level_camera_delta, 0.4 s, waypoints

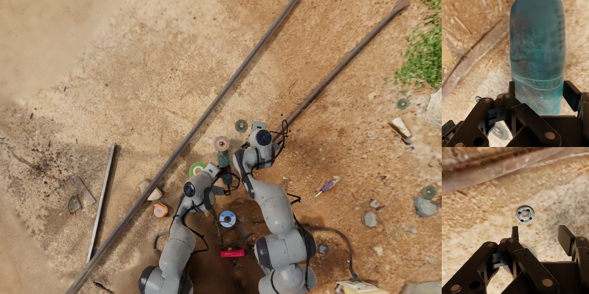R 157 1465 103, -4 100 3, -81 -2 -58, 53. L 8 1508 -37, 47 84 28, -87 50 -3, 64. Camera 1548, 0 100 5, 100 0 0

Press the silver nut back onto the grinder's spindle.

R504529505498497495501 L500500500499501500459
